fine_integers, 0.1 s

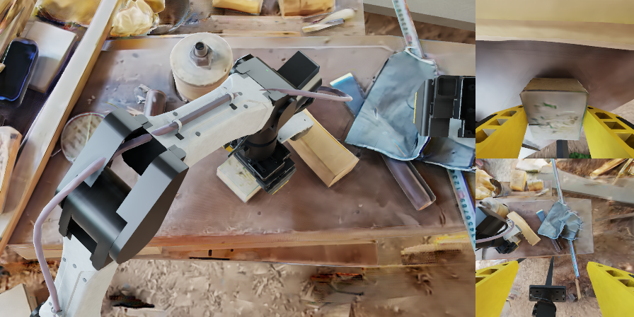R 270 -268 318, 46 2 -89, 1 -100 -1, 94. L 298 -21 32, -3 2 -100, -71 -70 1, 66. Camera -32 -10 927, 35 2 -94, 5 -100 0
27045,-26780,31848,-30371,-111,-7350,9400,29793,-2092,3160,-28897,12089,630,6646

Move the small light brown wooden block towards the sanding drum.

27047,-26778,31855,-30370,-112,-7355,9400,28645,-308,7221,-28386,13509,169,2554
